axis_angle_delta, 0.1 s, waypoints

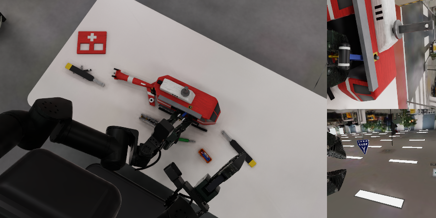R 373 -268 276, 87 -31 39, -38 8 92, 20. L 462 -59 66, 88 -21 -42, -23 -97 0, 10. Camera 168 -121 1179, 23 13 -97, 49 -87 0

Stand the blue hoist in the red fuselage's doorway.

right position: 0.0 0.0 0.0; rotation: 0.14 0.30 0.94 0.4; gripper: 2.2
left position: 0.0 0.0 -0.2; rotation: 0.68 0.71 0.18 0.6; gripper: 0.0
